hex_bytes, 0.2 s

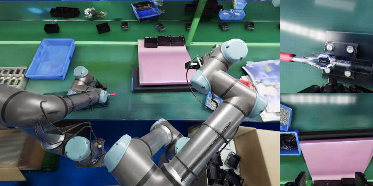R 293 615 494, -2 88 48, -100 -3 0, 87. L -286 991 555, 21 97 8, -95 22 -23, 0. Camera 1039, 0 87 49, 100 0 0

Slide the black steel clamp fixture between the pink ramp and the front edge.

8008008008008008000196F881581B8027F8802FED
